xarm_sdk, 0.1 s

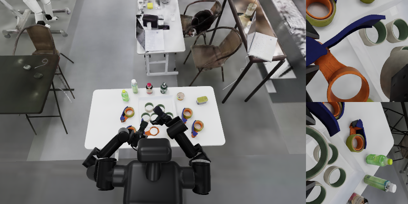R 469 11 225, 48 56 -68, 79 -61 5, 87. L 349 101 137, 44 -13 -89, -39 -92 -6, 44. Camera -100 -17 1474, 49 3 -87, 3 -100 -2
right.set_servo_cartesian([469.0, 10.9, 224.9, 175.4, -47.2, 55.5])
right.set_gripper_position(690)
left.set_servo_cartesian([348.9, 100.7, 136.6, -175.9, -27.2, -24.7])
left.set_gripper_position(348)

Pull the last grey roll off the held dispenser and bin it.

right.set_servo_cartesian([504.1, 7.5, 228.2, 177.7, -45.1, 45.9])
right.set_gripper_position(364)
left.set_servo_cartesian([348.9, 100.7, 136.7, -176.0, -27.2, -24.8])
left.set_gripper_position(0)
